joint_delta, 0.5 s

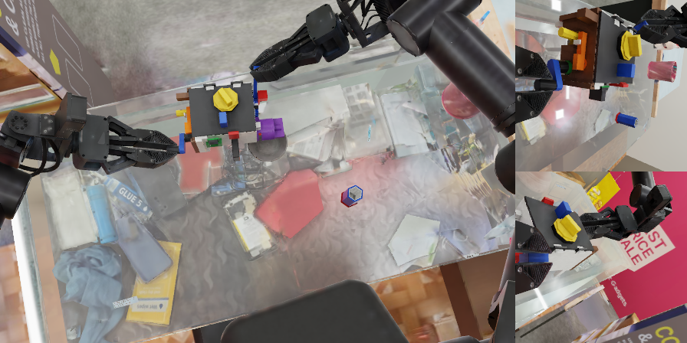R joints -66 -39 62 -71 -56 39 69, 512 -65 109, -13 90 -43, 85 -12 -51, 10. L joints -60 58 -73 -87 47 2 -69, 422 128 62, -19 -85 -49, -98 15 12, 13. Camera 167 23 961, 20 -5 -98, -24 -97 0

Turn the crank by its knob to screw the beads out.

R500500500500500500500490 L465425509608491500454487
